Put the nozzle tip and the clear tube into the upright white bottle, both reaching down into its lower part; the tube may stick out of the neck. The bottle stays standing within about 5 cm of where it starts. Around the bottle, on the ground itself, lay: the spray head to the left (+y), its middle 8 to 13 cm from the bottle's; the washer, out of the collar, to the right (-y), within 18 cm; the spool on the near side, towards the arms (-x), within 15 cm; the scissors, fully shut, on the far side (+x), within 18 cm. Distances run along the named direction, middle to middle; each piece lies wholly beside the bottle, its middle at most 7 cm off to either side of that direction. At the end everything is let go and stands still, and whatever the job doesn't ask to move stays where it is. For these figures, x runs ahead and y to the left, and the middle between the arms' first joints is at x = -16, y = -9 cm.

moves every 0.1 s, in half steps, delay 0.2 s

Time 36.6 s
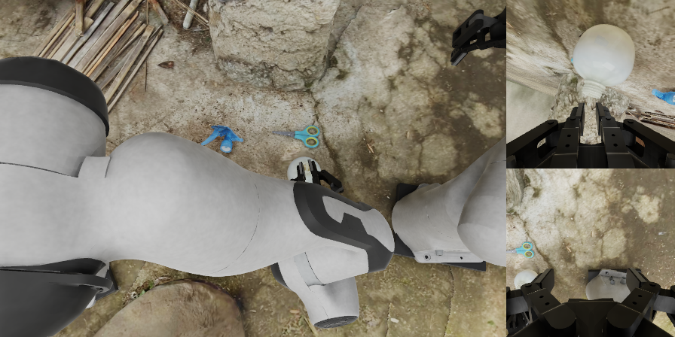C572 R593633340500600500598500479085e661597247 L525688314497544590407533481023e452567269

L496482482
L473468469491490496500
L450458458482478491500
L401462461467458481500
L360468469457444473500
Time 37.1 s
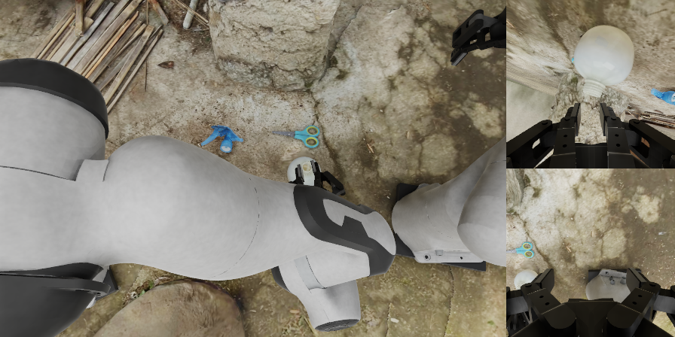C572 R593633340500600500598500479085e661597247 L523686310493548588409534474024e448564269

L325484484452434469540
L303496497450430468540
L294506504454426470540
L292512501457426473538
L296516498462424477529
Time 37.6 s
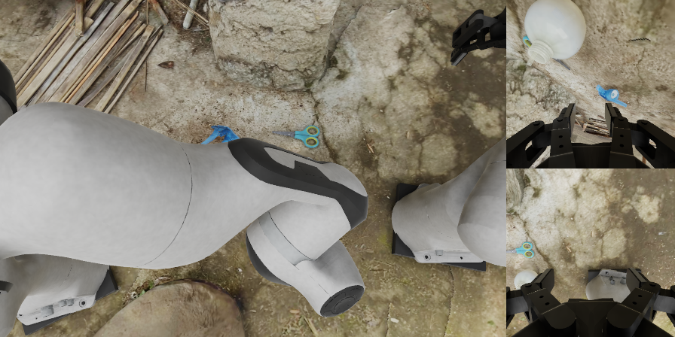C572 R593633340500600500598500479085e661597247 L495685309469570564435533431049e433554269

L301518496465424478520
L305520496468424482512
L310522495470426484500
L313522496470426489500
L316524495471428491500
